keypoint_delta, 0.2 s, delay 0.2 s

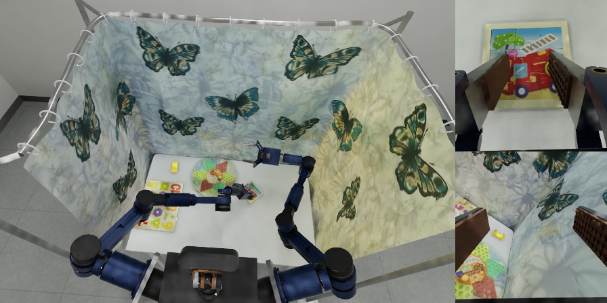R 102 1065 728, -99 1 17, 12 -66 74, 75. L 154 1354 646, 46 81 37, 62 1 -78, 38. Camera 1390, 1 82 57, 100 -2 0

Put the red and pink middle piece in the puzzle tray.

R498501499499503495499498503 L497499497503500498497499505
